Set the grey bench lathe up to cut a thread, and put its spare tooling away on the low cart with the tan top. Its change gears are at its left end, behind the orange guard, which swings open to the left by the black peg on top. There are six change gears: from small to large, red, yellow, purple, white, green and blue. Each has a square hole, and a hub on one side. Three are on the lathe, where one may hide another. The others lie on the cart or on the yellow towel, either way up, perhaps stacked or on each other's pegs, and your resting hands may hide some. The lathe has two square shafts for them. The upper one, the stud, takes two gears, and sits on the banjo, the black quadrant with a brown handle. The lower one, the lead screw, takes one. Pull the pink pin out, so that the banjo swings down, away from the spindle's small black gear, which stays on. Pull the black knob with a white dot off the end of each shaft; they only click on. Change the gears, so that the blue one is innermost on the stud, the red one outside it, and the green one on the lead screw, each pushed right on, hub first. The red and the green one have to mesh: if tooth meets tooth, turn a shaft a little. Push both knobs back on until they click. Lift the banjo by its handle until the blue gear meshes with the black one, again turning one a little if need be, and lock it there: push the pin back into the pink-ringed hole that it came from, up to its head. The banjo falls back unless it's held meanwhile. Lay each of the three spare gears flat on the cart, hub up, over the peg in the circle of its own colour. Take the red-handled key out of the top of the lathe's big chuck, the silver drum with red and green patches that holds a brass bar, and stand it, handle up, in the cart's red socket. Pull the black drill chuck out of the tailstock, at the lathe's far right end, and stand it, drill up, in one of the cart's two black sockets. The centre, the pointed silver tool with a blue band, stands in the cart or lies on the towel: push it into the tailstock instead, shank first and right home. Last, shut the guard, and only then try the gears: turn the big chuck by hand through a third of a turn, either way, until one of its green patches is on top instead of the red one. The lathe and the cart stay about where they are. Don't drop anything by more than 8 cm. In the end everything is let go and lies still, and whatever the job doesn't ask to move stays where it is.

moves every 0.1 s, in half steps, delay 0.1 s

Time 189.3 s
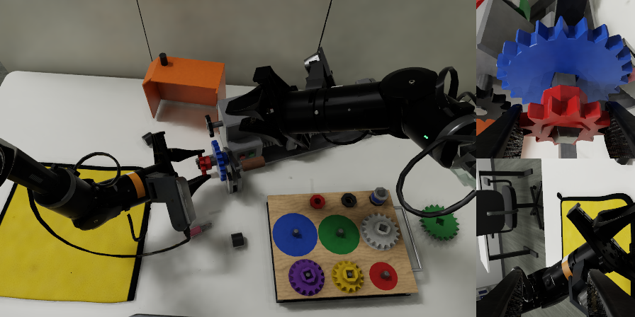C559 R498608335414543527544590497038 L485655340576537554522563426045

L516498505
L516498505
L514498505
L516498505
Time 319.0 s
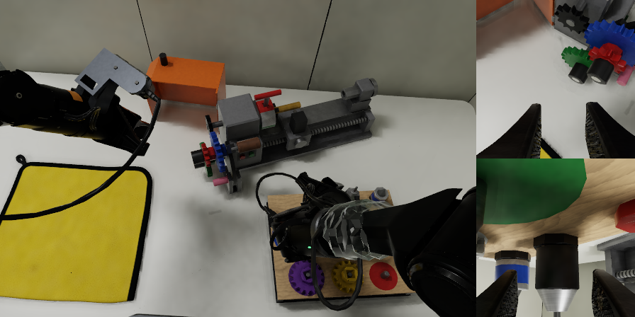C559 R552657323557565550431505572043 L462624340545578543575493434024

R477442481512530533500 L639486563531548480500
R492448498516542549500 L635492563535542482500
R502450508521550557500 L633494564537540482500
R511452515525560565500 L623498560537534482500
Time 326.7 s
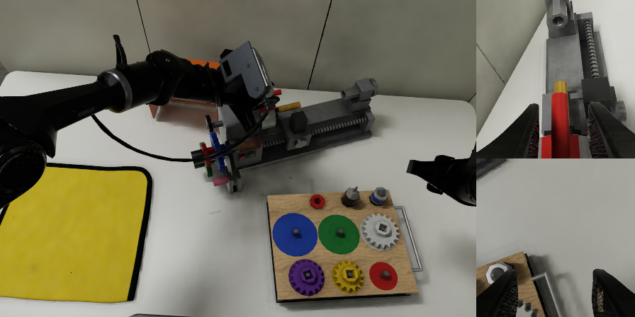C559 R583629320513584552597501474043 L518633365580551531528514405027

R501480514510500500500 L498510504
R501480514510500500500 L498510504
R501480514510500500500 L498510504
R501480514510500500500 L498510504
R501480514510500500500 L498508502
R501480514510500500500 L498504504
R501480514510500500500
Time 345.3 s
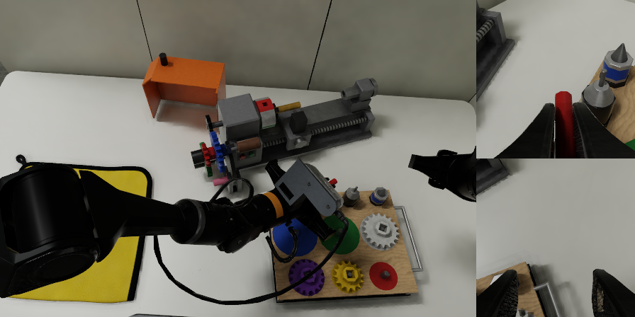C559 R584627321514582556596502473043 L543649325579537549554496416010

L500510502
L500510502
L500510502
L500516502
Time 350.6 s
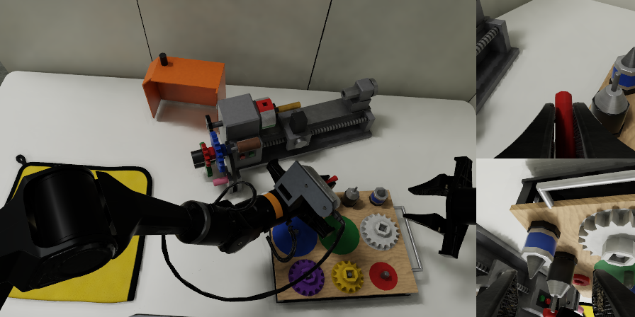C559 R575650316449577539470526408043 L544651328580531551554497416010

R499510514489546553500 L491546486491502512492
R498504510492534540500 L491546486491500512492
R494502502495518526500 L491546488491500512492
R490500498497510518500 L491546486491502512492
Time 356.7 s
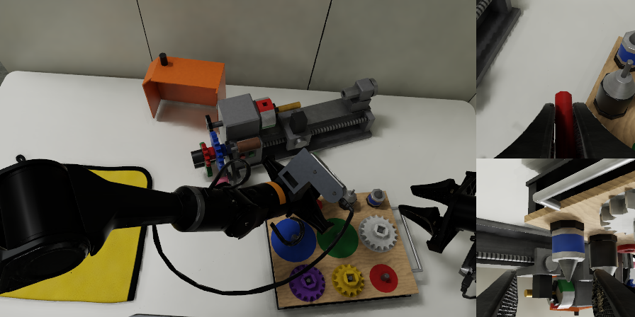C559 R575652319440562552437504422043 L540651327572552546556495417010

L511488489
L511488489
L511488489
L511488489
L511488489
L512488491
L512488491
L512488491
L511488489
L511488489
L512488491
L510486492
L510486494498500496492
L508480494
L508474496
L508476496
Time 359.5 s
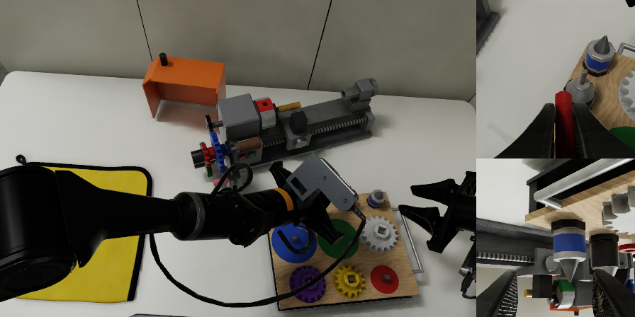C559 R575652319440562552437504422043 L543647321574553542554492416010

L496490510508496496492
L495490512508496496492
L497490514508496496492
L495490518506494496492
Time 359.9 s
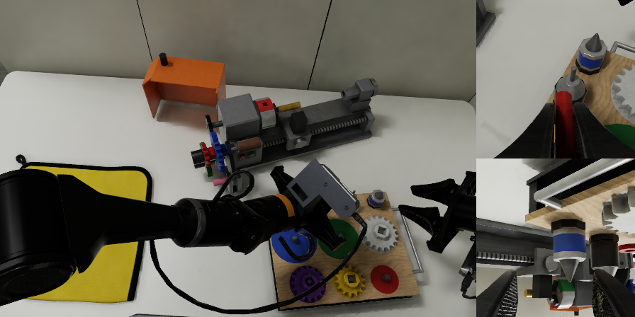C559 R575652319440562552437504422043 L544647319574552543554492416010

L495488520506494496492
L493490522506496496492
L493490522506496496492
L493490522506496498492
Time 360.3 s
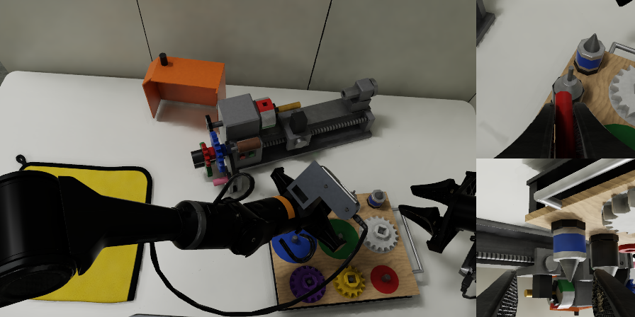C559 R575652319440562552437504422043 L544647318574551543554492416010

L493490522506496498492
L493488524506496498492
L493488522506496496492
L495490522506496496492
L495490522506496498492
L495488524506496498492
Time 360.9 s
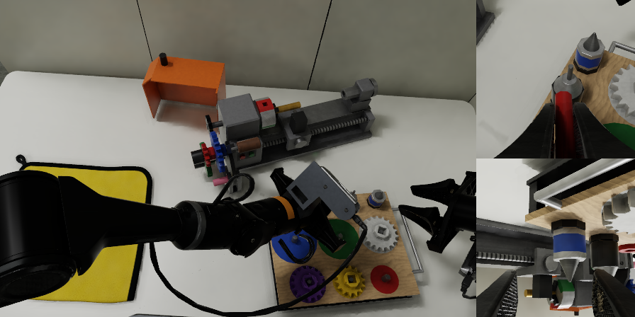C559 R575652319440562552437504422043 L544647318574551543554492416010

L493488524506496498492
L495488522506496496492
L495490522506496496492
L495488522506496498492
L493488524506496498492
L495488524506496498492
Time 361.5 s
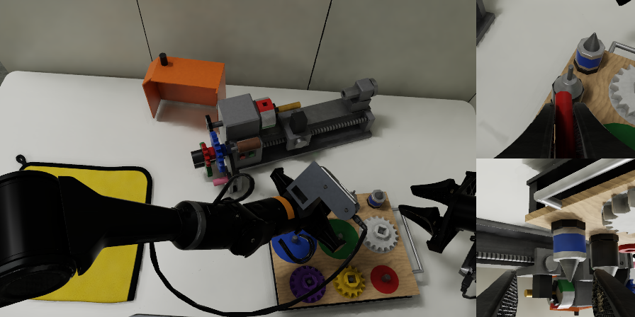C559 R575652319440562552437504422043 L544647318574551543554492416010

L495488522506496496492
L495490522506496496492
L495488522506496496492
L495488522506496496492
L495490522506496498492
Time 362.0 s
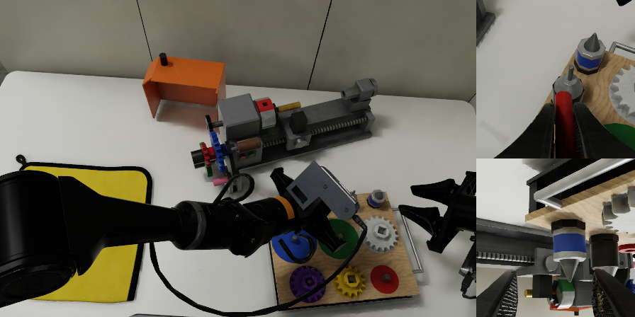C559 R575652319440562552437504422043 L544647318574551543554492416010

L495490522506496498492
L493490522506496498492
L495488522506496498492
L493490524506496496492
L491490526506496496492
L490492533508494496492
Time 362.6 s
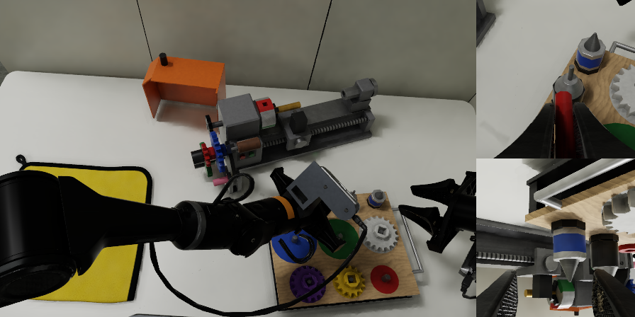C559 R575652319440562552437504422043 L543647318574551543554492416010

L486492539510496496492
L486492541510496496492
L484496541510494496492
L484496541510494496492
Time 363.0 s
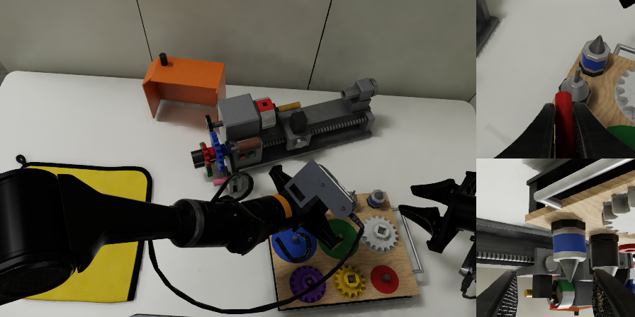C559 R575652319440562552437504422043 L543647319575550544554493416010

L484498539510496496492
L484500537508496496492
L486500535508496498492
L487500531508496498492
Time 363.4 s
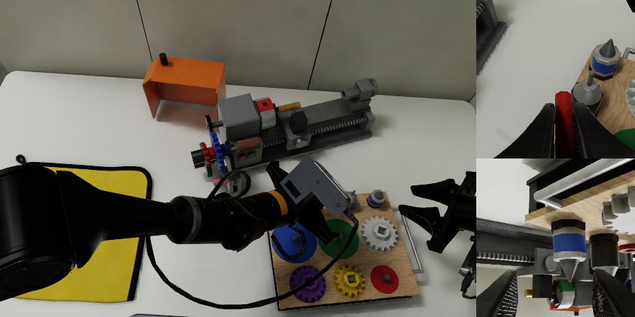C559 R575652319440562552437504422043 L542647322575548545554495416010

L489500529506496498492
L489500527506496498492
L489502525506494498492
L489502525504494498492
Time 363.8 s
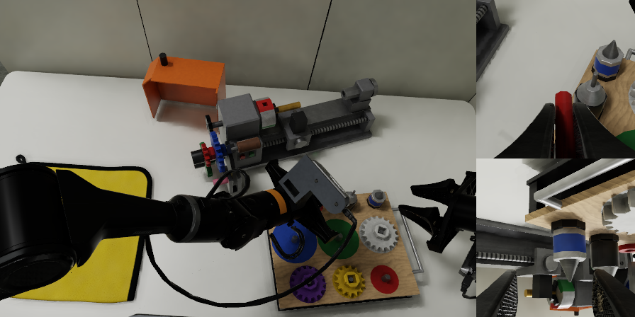C559 R575652319440562552437504422043 L542647322576547545554495416010

L491500524504496500492
L491502524504496500492
L491502524506496500492
L491502524504496500492
L491502524504496500492
L491502524504496498492
L491502524504496500492
L491502524504496500492
L491502524504496500492
L491500524504496500492
L491502524506496500492
L491502524506496500492
L491500524504496500492
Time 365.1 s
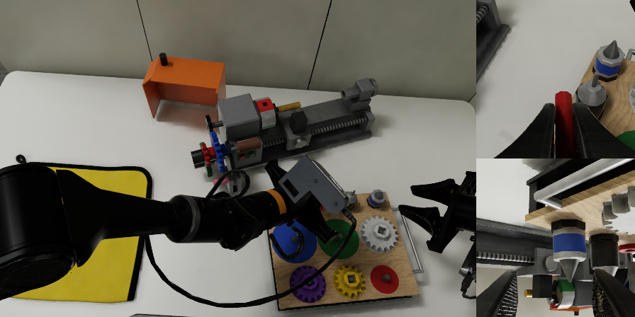C559 R575652319440562552437504422043 L542647322576547546554495416010

L491500524504496498492
L491500524504496498492
L491500524504496498492
L491502524504494500492
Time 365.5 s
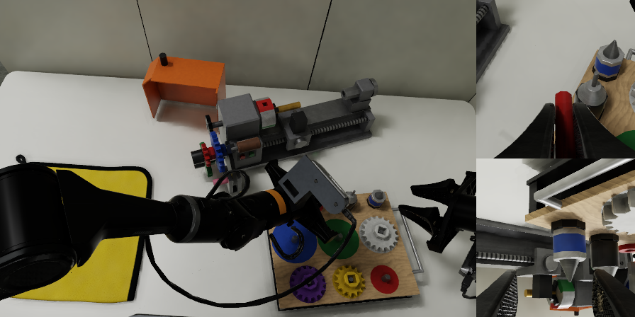C559 R575652319440562552437504422043 L542647322576547546554495416010

L491502524504494500492
L491500524506496500492
L491500524504496498492
L493500522
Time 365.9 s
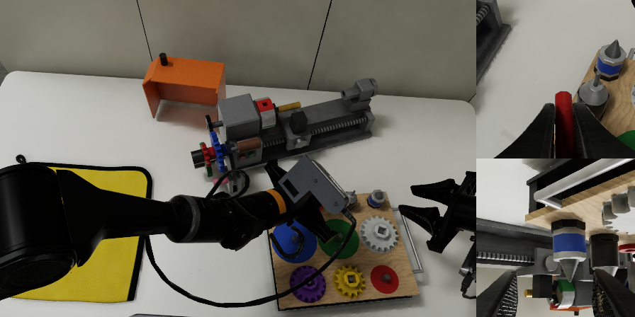C559 R575652319440562552437504422043 L541647323575547546554496416010

L491502522
L491502522
L491506522504496500492
L489510523504496500492
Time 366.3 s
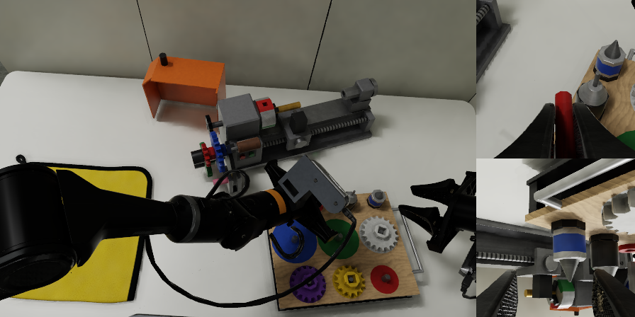C559 R575652319440562552437504422043 L541647323575547546554495416010

L489512523506496500492
L489510523506496500492
L491510522506496500492
L491508522506496500492
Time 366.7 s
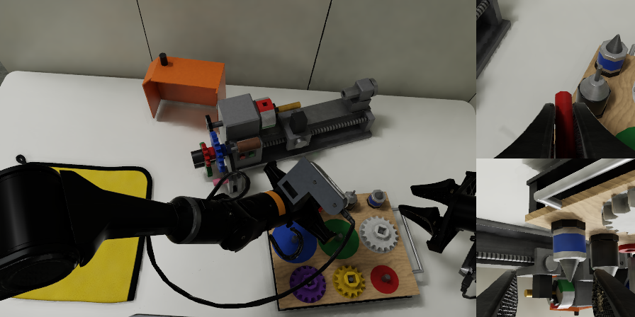C559 R575652319440562552437504422043 L541648322575547546554495416010

L491508522506496500492
L491508522506496498492
L493508522506498498492
L493510522
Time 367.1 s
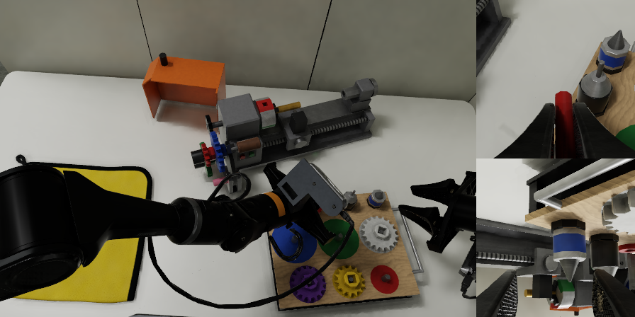C559 R575652319440562552437504422043 L541650323575547546555495416010

L491512522
L491514524504496498492
L489516525504494500492
L489520525
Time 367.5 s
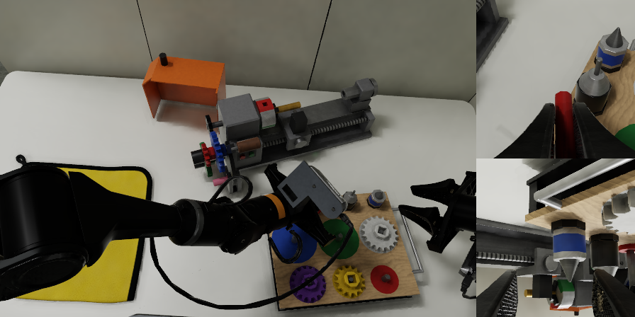C559 R575652319440562552437504422043 L542650322576546546554496416010

L489524525
L489524523
L487528525
L487528525
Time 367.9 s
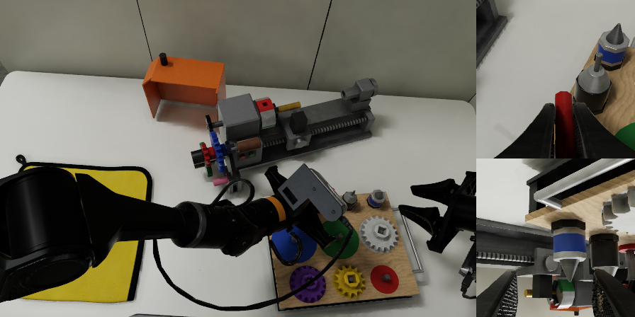C559 R575652319440562552437504422043 L542652322576546546554496416010

L487524525
L487520525
L487518525
L487514525
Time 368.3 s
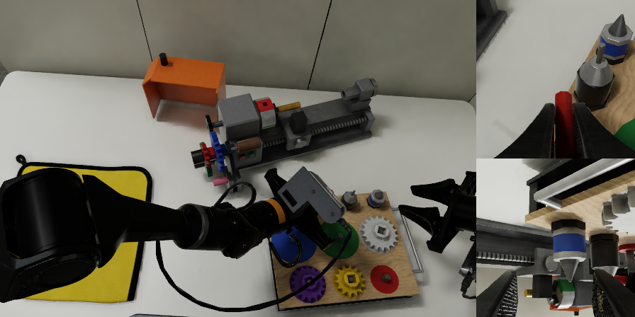C559 R575652319440562552437504422043 L542654322575546547554496416010

L487514525
L487512525
L487512525
L487510525
L487510525
L489508521
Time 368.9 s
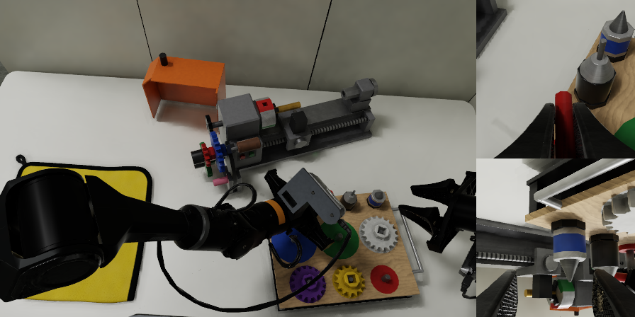C559 R575652319440562552437504422043 L542655322575546547554496416010

L489508521
L489506521
L489506521
L489504521
L489504521
L489504521
L489504521
L489504521
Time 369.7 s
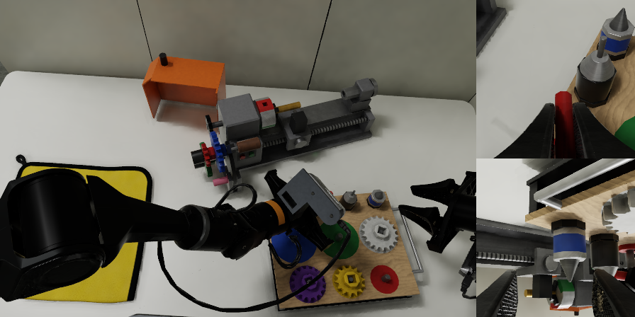C559 R575652319440562552437504422043 L542656322575546547554496416010

L491504518
L500500500500500500492
L500500500
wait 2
R496500496498494502500
R492500490498490502500
R492500492498490500500 L500500502500500500524
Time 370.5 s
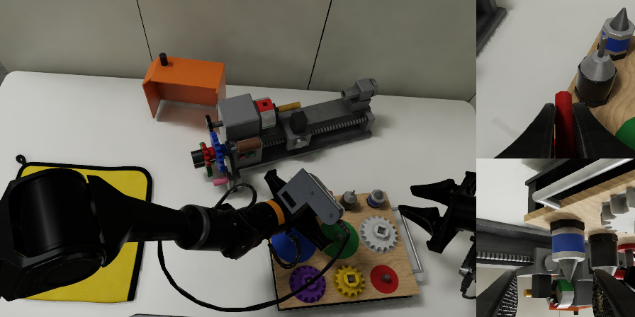C559 R575652318439561551438504422043 L542656322576546547554496416010

R496498496500492500500 L498500502500500500524
L500498498500500500516
L507496488
L513496477
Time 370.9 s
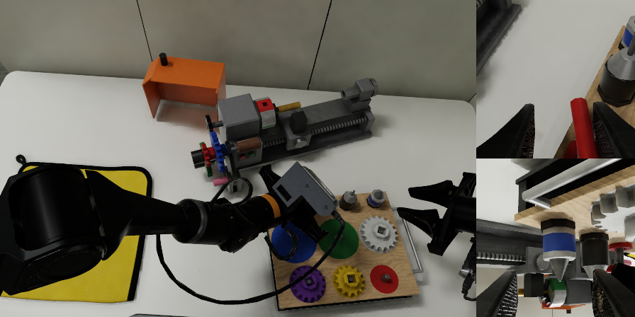C559 R574652318438561549440503420043 L540656326574547549557496418032

L513494477
L513494477
L505490472
L496486468
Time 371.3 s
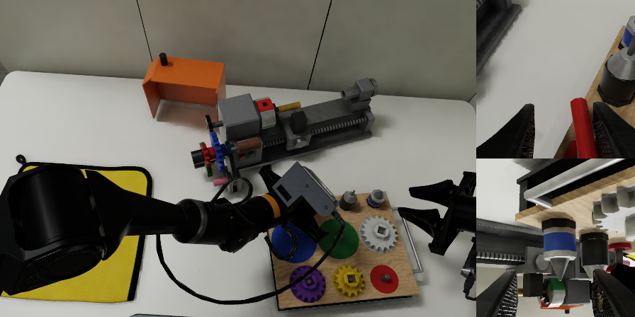C559 R574652318437561549441503420043 L540656326574547549556497418032

L476472455
L461454446
L464422458504504492500
L473396471505502488500
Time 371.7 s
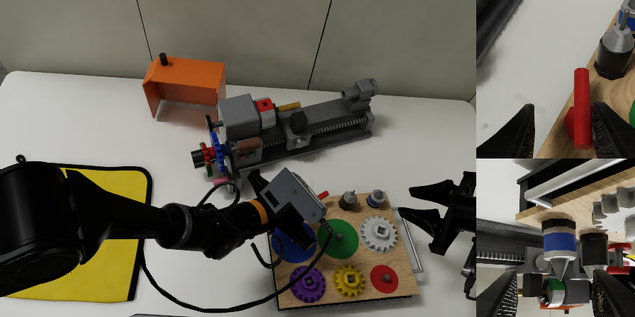C559 R574652318437561549441503419043 L533654322573548548556497417032

L488366493509500482500
L494350508511500479500
L491346514511500479500
L487348515511498481500
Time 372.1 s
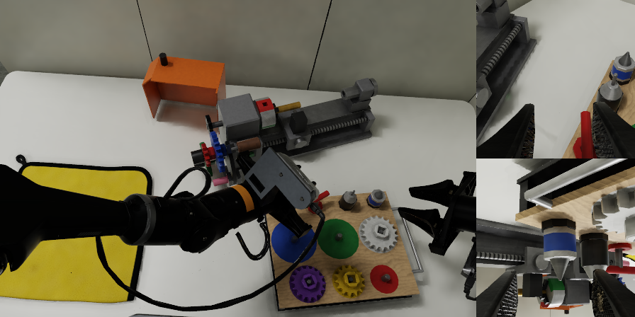C559 R574652318437561549441503419043 L530637323576540551557497418032

L481356517511498483500
L479362517511500485500
L474398539506496498500
L473432559502494508500
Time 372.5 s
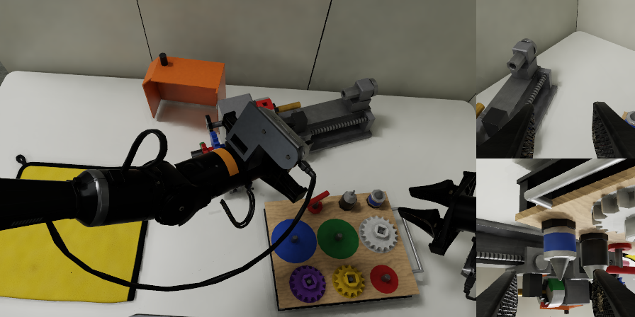C559 R574652318437561548441503419043 L525612330577529557560497420032

L466478586497494520500
L461512604489492529500
L451530609483494531506
L445542605484496535506
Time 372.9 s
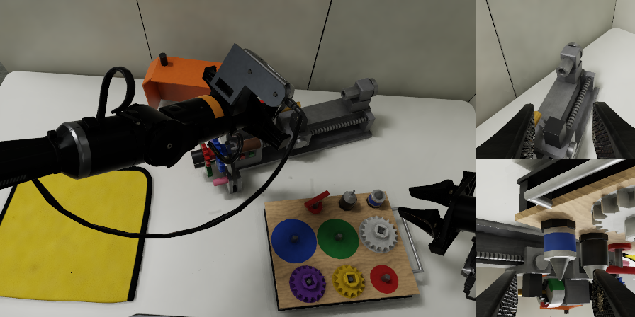C559 R574652318437561548441503419043 L518608346571536561565501424032

L435542595482500533505
L430538590479502529500
L422532580479504527500
L418530574477504525500
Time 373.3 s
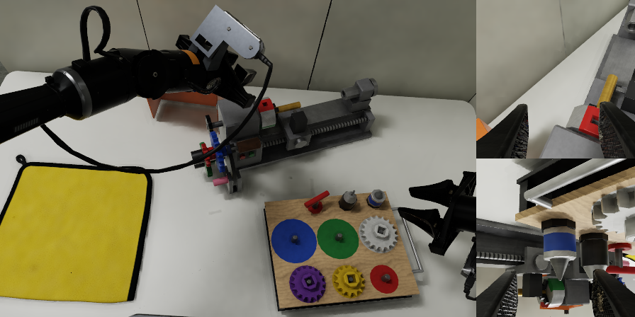C559 R574652318437561548441503419043 L502617369557557559568508427039

L411526564477506521500
L407522557477508519500
L400518545477512517500
L396516535477514515500
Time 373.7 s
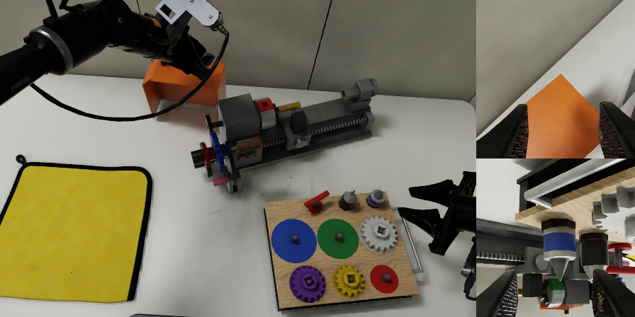C559 R574652318437561548441503419043 L482623383549571551567507426039

L397512523477516511500
L401508515478516509500
L430502501482514505500
L458498494488512503500
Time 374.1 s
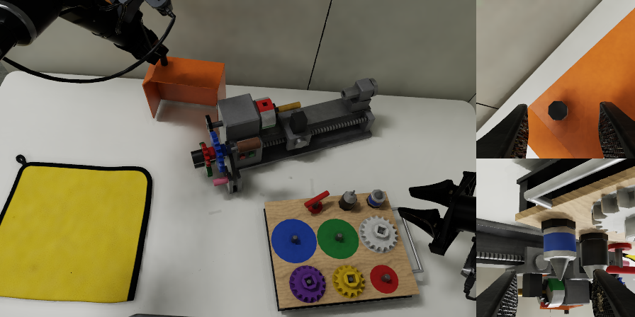C559 R574652318437561548441503419043 L462626389545579542564504423039

L495494488492510500500
L519492487496510498500
L527492487498508496500
L527492487498508498500
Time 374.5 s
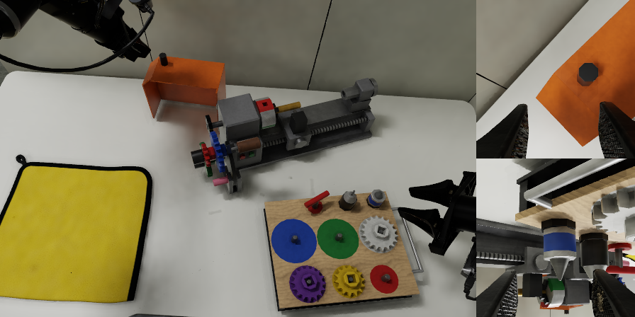C559 R574652318437561548441503419043 L453627390544582536562501422039

L527490487498506498500
L527490487500506496500
L525490489500506498500
L525492489500506498500
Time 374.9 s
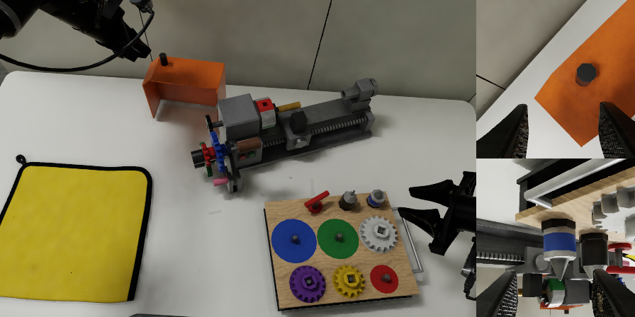C559 R574652318437561548441503419043 L454627390545582536562501422039

L525490489500506498500
L525490489500506498500
L525490489500506498500
L525490489500506498500
L525490489500506498500
L523490489
L520490491
L512492495
L506490498
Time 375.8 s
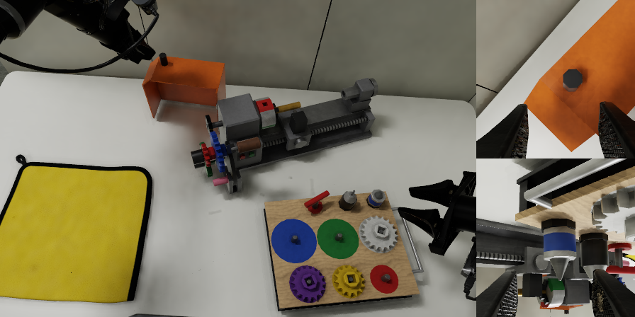C559 R574652318437561548441503419043 L456627389545582534560500420039

L506490498
L506492498
L504492498
L504492498
L506492498
L506492498
L506492498
L504492498
R494506502498504498500 L504492498
R486510505498508496500 L506492498
R475520511496512492500 L504492498
R471524517498516490500 L506492498
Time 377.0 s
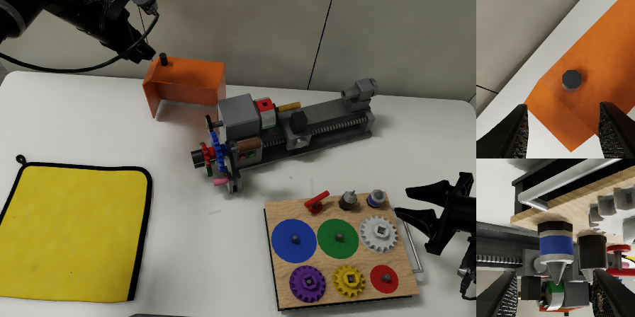C559 R572653318438562548440502420043 L456627389546582534560500420039

R475522519497516488500 L506492498
R483518519500512490500 L504492498
R489516517502508492500 L506492498
R493512514504504494500 L506492498
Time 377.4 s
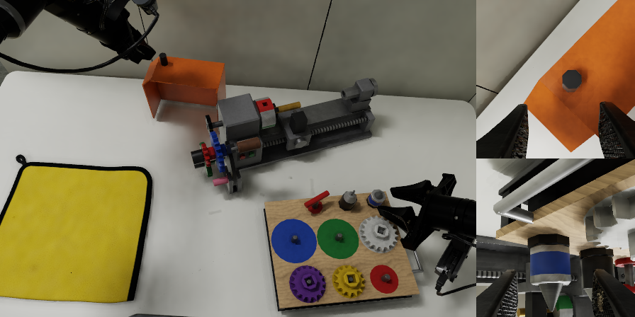C559 R568657320443565550435502424043 L456627389546582534560500420039

R492514510502504496500 L504492498
R492516508 L504492498
R494514504 L506492498
R496514504 L506492498
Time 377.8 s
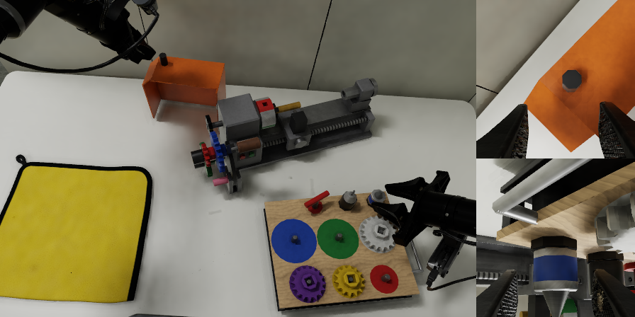C559 R566658322445565552434504425043 L456627389546582534560500420039

R494516504 L504492498
R494514502 L504492498
R498510500 L506492498
R500508498 L506492498
